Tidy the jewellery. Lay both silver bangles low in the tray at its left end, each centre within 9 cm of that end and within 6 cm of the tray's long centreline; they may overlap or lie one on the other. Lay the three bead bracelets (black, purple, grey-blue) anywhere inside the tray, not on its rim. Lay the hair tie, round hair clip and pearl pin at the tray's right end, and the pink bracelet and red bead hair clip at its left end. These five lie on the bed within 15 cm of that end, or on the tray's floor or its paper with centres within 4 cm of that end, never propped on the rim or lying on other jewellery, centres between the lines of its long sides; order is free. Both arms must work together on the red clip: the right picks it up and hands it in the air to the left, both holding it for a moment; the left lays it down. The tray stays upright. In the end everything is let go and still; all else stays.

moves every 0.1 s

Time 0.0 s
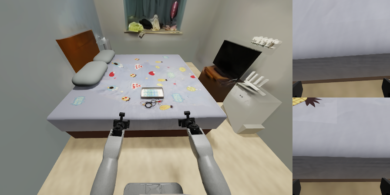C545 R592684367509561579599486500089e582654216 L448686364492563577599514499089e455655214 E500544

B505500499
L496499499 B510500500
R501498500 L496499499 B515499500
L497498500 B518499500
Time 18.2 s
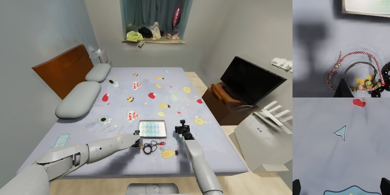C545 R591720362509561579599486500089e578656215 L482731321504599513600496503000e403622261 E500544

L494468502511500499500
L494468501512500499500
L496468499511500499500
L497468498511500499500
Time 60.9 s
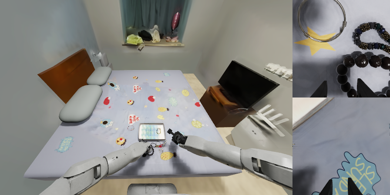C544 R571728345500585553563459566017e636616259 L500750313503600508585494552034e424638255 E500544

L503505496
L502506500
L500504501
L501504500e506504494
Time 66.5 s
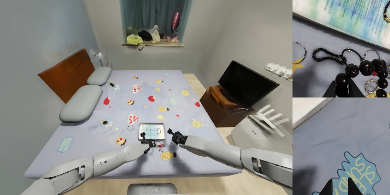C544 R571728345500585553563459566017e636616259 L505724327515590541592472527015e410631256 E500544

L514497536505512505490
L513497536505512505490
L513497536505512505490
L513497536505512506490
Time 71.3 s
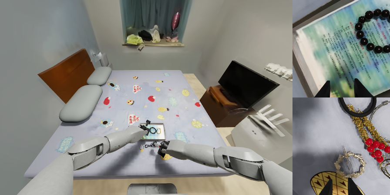C544 R536745313497600508554495584017e615627267 L497731361511590542589510456027e423625276 E500544

hold
hold
hold
R500502500503498498500
R500504500507496497500
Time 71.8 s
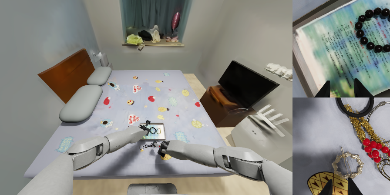C544 R536745314499599512553491585017e615627267 L497732360511590542589510456027e423625276 E500544

R498506498504497498500
R498508495
R498507499
R500506501
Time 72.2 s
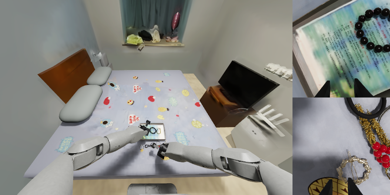C544 R535749313499599513551489585017e613629266 L497732360511590542589510456027e423625276 E500544

R501507500e496505493
R500507501e496506493
R500509497
R500508497
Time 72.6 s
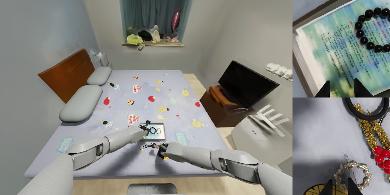C544 R536752313500599513551489585017e611631265 L497732360511590542589510456027e423625276 E500544

R500506500
R500506500
R500507500
R500500500
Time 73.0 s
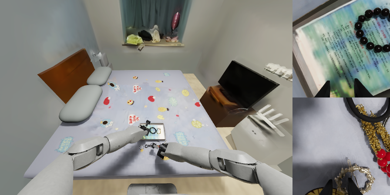C544 R536753313500599512551490585017e610631265 L497732360511590542589510456027e423625276 E500544

R500500500500500500500
R501501499
R501499499
R502499499
R502499499
R501500499
hold
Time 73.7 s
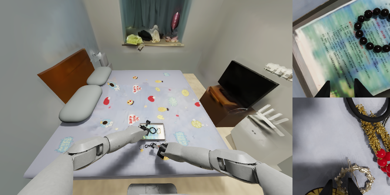C544 R535752313500599512551489585017e610631265 L497732360511590542589510456027e423625276 E500544

R501501499500500500489
R502501499500500500489
hold
R502499502
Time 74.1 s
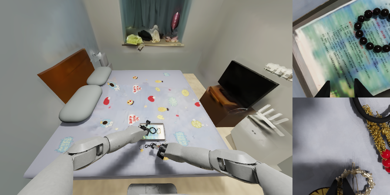C544 R535753312499599512550490586006e610631265 L497732360511590542589510456027e423625276 E500544

R502499502
R501499502
R501494501500500500506
R501489501
R502479502505501501500
R501471501509501503500
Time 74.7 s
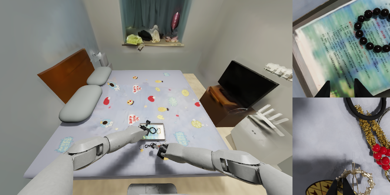C544 R535747314499598518550485585006e614630264 L497732360511590542589510456027e423625276 E500544

R501468499510500504500
R504471495510500504500
R503477495509500504500
R502481494507500503500
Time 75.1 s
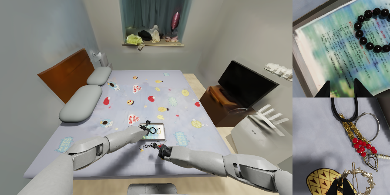C544 R535737313494594532552475582006e622628259 L497732360511590542589510456027e423625276 E500544

R501488498504500502500
R500494500
R500498500
hold
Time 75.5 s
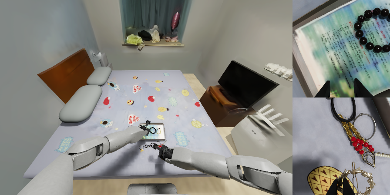C544 R535735312492593535552474581006e624627257 L497732360511590542589510456027e423625276 E500544

R500498501
hold
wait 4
R507499507499501499500
R514499514
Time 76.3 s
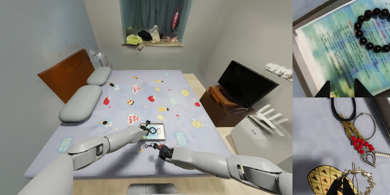C544 R536735313492594533552475582006e625627258 L497732360511590542589510456027e423625276 E500544

R521498523499502499500
R527498530499503499500
R528498531499503499500
R527498530499502499500
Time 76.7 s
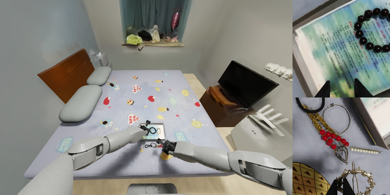C544 R545735323494595531554477581006e627623261 L497732360511590542589510456027e423625276 E500544

R526498528498502499500
R526498528498503498500
R526498529499503498500
R525499527
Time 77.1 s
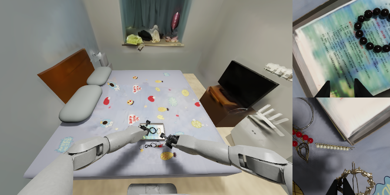C544 R555735334496596529556478580006e628620265 L497732360511590542589510456027e423625276 E500544

R526498527499502499500
R527498527498502498500
R527498528499502498500
R526498528499502499500e497496507
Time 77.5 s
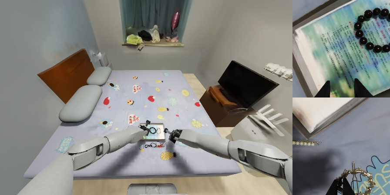C544 R565734344498596526558479579006e628616269 L497732360511590542589510456027e423625276 E500544

R524499527499502499500e496498507 L501500493497505503490
R524500526499503498500 L502501486495509505490
R523508523498502498500 L503499482493512506495
R517512523498502499500 L504494486493513507500
